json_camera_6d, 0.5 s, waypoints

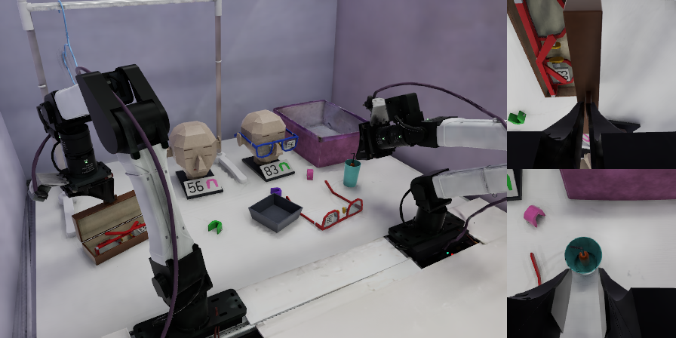R 317 -47 1081, -38 1 93, 91 -20 37, 24. L -354 68 890, -4 85 53, -70 -40 59, 5. Camera 610, 1 -87 -49
{"right": {"position": [0.317, -0.047, 1.081], "rotation": [-0.188, -0.980, -0.064, 0.908, -0.199, 0.370], "gripper": 0.024}, "left": {"position": [-0.354, 0.068, 0.890], "rotation": [-0.710, 0.346, -0.613, -0.703, -0.399, 0.589], "gripper": 0.005}}

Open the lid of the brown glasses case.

{"right": {"position": [0.317, -0.047, 1.081], "rotation": [-0.188, -0.980, -0.066, 0.908, -0.198, 0.370], "gripper": 0.024}, "left": {"position": [-0.341, 0.070, 0.879], "rotation": [-0.705, 0.346, -0.619, -0.709, -0.331, 0.622], "gripper": 0.001}}
